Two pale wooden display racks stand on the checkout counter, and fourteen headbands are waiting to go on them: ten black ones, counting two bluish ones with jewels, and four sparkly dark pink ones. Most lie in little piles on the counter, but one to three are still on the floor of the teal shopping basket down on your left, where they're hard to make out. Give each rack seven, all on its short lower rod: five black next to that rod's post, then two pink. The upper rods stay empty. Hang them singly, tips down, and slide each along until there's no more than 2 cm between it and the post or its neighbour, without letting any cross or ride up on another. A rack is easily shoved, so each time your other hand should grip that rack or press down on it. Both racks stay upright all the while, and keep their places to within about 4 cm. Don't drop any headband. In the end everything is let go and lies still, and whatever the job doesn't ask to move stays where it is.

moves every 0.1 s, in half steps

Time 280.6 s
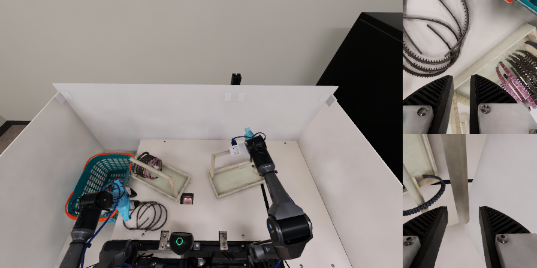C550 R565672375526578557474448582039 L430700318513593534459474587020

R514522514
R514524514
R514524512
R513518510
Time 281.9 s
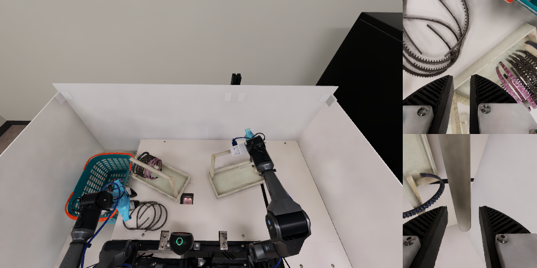C550 R567676377528577557473449582039 L430701318513593534459474587020

hold
L490520504493500501500
L481538510485502505500
L469558513478504506500
L459570520475504507500
L466556519482504508500
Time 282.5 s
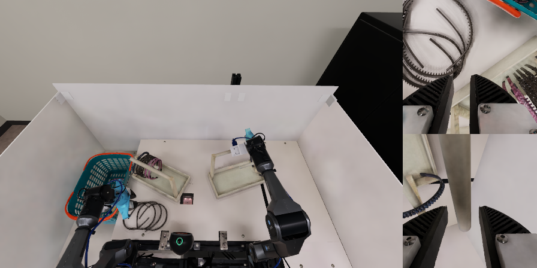C550 R567676377528577557473449582039 L426709319511597522460484590020

L469550518484504507500
L470548516487504505500
L471544514487504505500
L475536514490504504500
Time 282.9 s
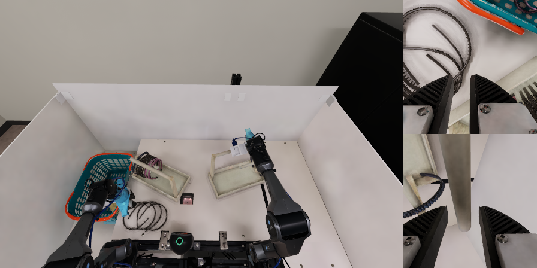C550 R567676377528577557473449582039 L422717320509599513463492592020

L480532511492502503500
L482526512492502503500
L482522512495502502500
L483520510495502502500
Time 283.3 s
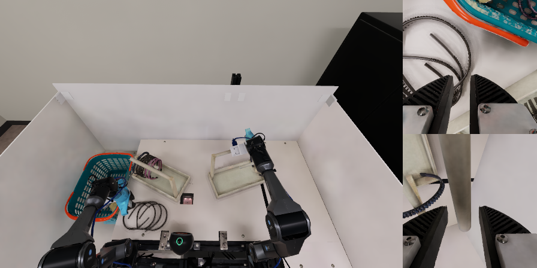C550 R567676377528577557473449582039 L420721320508599507464496593020

L484516513
L486516514497502503500
L486516514
L488512513
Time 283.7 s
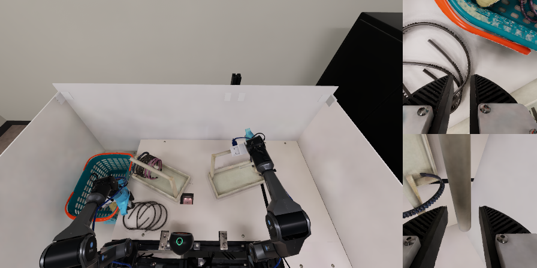C550 R567676377528577557473449582039 L418723320507600504465499594020

L490506513
L493502512
L494502510
L494502510
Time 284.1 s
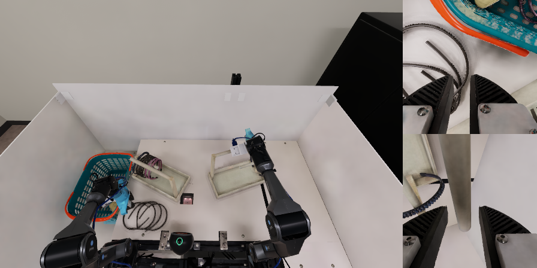C550 R567676377528577557473449582039 L418724321507600504465498594020

L494500510
L496500509
L498500506
hold
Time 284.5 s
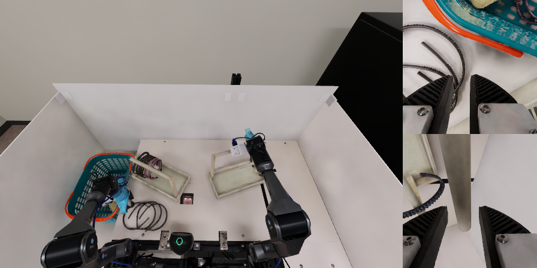C550 R567676377528577557473449582039 L417724322506600505465498594020

hold
hold
L497518501
L497536501499500502500
R500500500500500500461 L498544499
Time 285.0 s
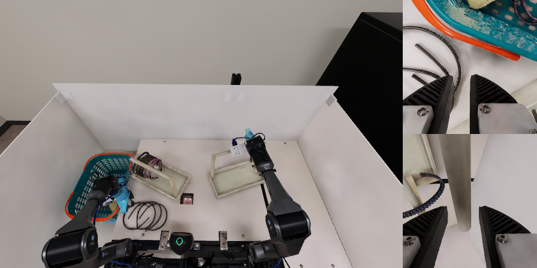C550 R567676377528577557473449582032 L416727323506600506465496594020

R500500500500500500461 L500544494
R500500500500500500476 L501534492
R500502500498500499484 L503526493
R500502500498500499484 L504518491
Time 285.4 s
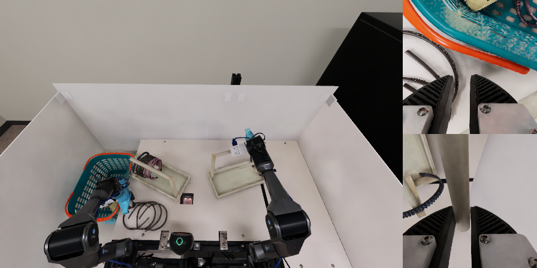C550 R567675378528577557473449582017 L416731324505600506465496594020

R500502500500500500484 L504512491
L505508489
L505506489
L505506489
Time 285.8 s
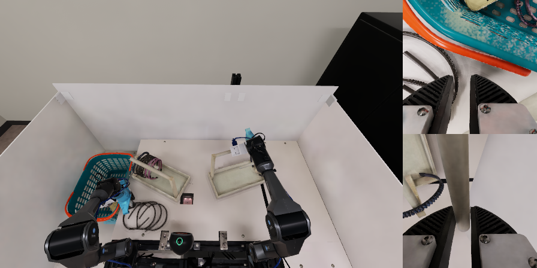C550 R567675378528577557473449582017 L416732324505600506465496594020

L505506489
L506504491
L504502495
L501500498500500500481
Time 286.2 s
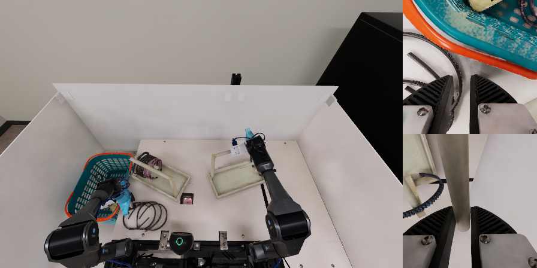C550 R567675378528577557473449582017 L416733322505600505465497594013

L500500500500500500481
L500500500500500500494
hold
hold
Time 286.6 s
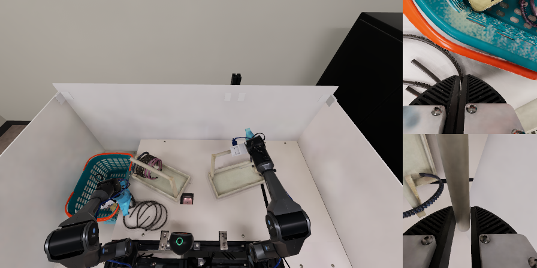C550 R567675378528577557473449582017 L416733322505600505465497594003

hold
L500492500
L500486500
L500478500
L500470504
L501462503
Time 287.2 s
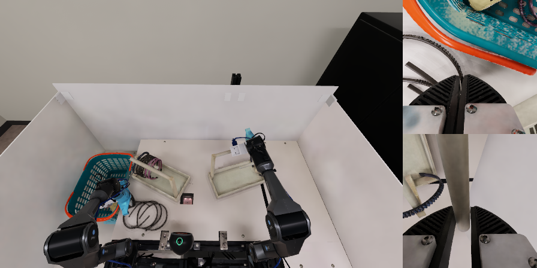C550 R567675378528577557473449582017 L416731322505600505465497594003

L501460503
L500466500
L500468500
L500470500
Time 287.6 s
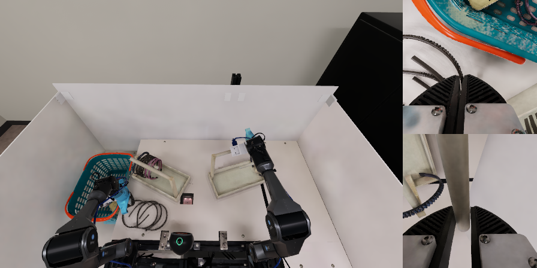C550 R567675378528577557473449582017 L416727323506600505465497594003

L497470501
L497472501
L498472499
L500474500
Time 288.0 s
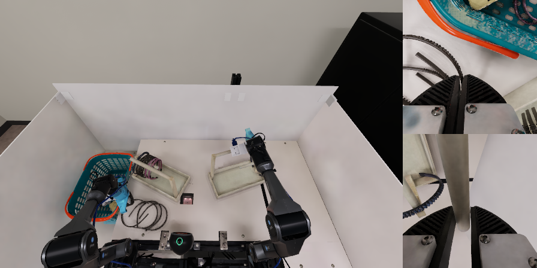C550 R567675378528577557473449582017 L416724323506600505465497594003

L498480499
L497486501
L499488502
L499488502
